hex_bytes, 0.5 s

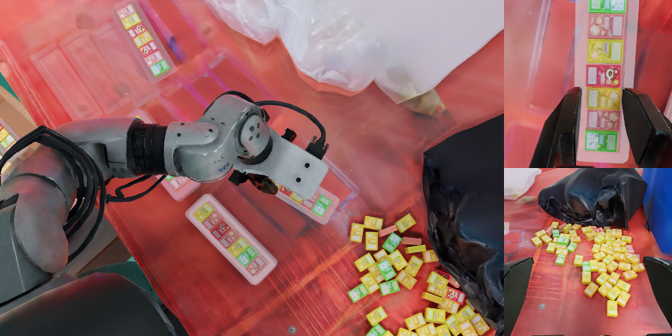R 73 762 -127, 72 32 62, 65 -2 -76, 82. L 37 871 155, 33 92 -22, -53 -1 -85, 29. Camera 933, 0 98 19, 100 0 0

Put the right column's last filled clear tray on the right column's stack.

800800800800800800000709B6A7AD7318079C3FFF
